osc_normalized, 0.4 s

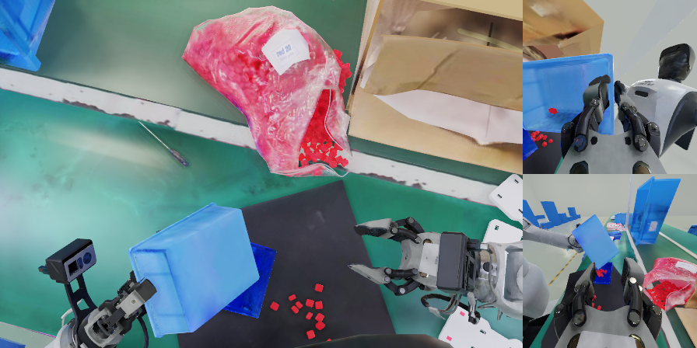R 276 -149 240, 38 92 9, 93 -38 0, 46. L 281 126 258, 32 -70 64, -43 49 76, 5. Camera 201 -2 1025, 25 -5 -97, -20 -98 0

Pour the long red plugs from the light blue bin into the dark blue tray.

[0.000, 0.000, 0.000, 0.000, 0.000, 0.000, 0.23, 0.010, 0.055, -0.009, -0.081, 0.023, 0.024, 1.00]
